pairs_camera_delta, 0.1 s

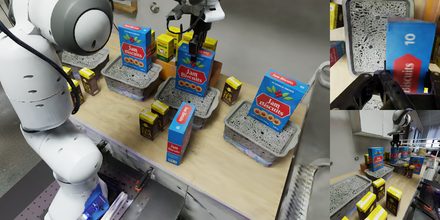R 119 -211 903, -4 69 72, 42 -64 64, 46. Camera 790, 2 -68 -73

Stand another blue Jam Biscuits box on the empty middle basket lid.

position x=-1 y=+2 z=-3 rotation rx=-0.1 ry=+0.2 rz=-0.4 grip=-40
